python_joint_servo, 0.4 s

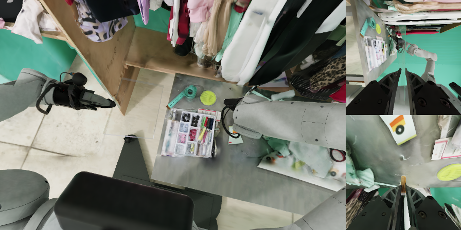R joints -154 55 112 -113 -33 15 38, 454 -237 49, 53 -13 -84, 14 99 -6, 11. L joints 63 -6 -27 -94 -103 53 -68, 291 194 201, 3 -100 -7, 0 -7 100, 15. Camera 105 -40 767, 32 7 -94, 23 -97 0
right.servo_j([-2.687, 0.956, 1.954, -1.978, -0.581, 0.258, 0.670])
right.gripper.move(0.011)
left.servo_j([1.099, -0.098, -0.469, -1.649, -1.803, 0.922, -1.188])
left.gripper.move(0.015)

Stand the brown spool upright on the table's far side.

right.servo_j([-2.863, 0.898, 1.889, -1.905, -0.884, 0.598, 0.621])
right.gripper.move(0.007)
left.gripper.move(0.000)
